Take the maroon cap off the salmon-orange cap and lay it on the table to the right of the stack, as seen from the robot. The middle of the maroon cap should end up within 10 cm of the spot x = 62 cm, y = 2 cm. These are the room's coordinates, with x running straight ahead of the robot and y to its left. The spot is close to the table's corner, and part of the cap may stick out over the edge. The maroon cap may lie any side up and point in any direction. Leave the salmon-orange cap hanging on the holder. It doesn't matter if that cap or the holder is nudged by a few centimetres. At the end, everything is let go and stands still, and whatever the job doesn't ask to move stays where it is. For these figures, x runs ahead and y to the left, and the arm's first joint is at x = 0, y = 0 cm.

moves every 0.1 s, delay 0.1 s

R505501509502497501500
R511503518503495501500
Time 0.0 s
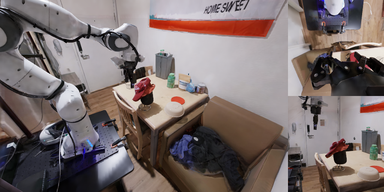C536 R471602418491599495451500587088e380513352

R518504530506491502500
R524505540508489503500
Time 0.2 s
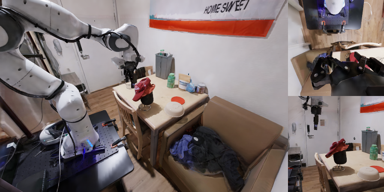C536 R472603421491600496448499585088e383513354

R525505540508489504500
R528505542508488504500
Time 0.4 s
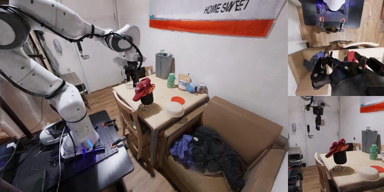C536 R475604426490600500443495582088e387511356

R530505544509487504500
R530504545509487504500
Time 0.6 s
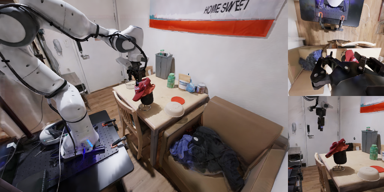C536 R478605432489599503439491579088e392510359

R531504546509487504500
R531505547509487504500
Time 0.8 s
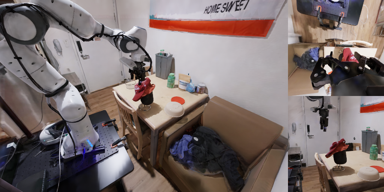C536 R482606437487599506434487574088e398510363

R531505547509487503500
R532505547509487503500
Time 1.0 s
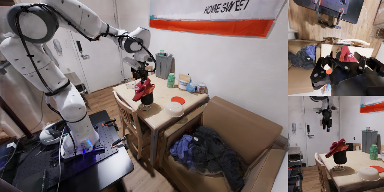C536 R485606442486599508431484571088e402509366

R532505548509486503500
R532505547509486503500
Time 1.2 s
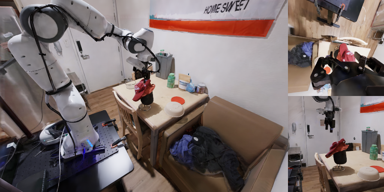C536 R488607448484598511427480565088e407510370

R532505548510486503500
R533505548510487503500
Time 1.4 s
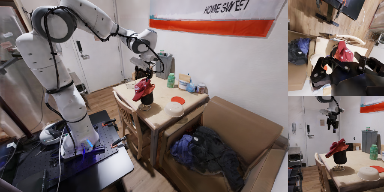C536 R492608454482597514423477560088e412511374

R532505547509487503500
R532505547509487503500
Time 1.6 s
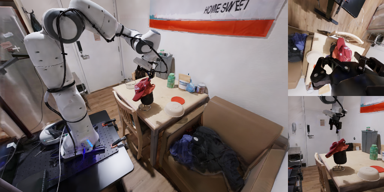C536 R496609461480596518420473554088e418512378

R531505547509486504500
R529504546509486504500
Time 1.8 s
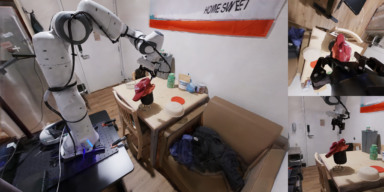C536 R501611468478595521416470546088e424515384

R528504545508486505500
R526503542508486505500
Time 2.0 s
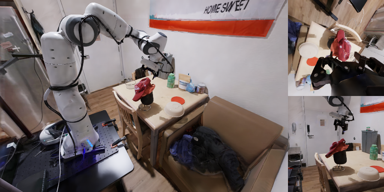C536 R504612473476594523415468541088e428517387

R524502538507487504500
R521501533506489504500
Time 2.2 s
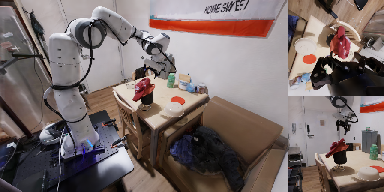C536 R508613480473593525412465533088e434521392

R515499523505492504500
R513497518504494504500
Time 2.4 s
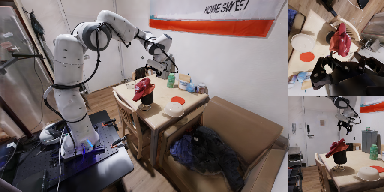C536 R510614483471592526412464530088e437523394

R511496515504494503500
R509496514504494503500
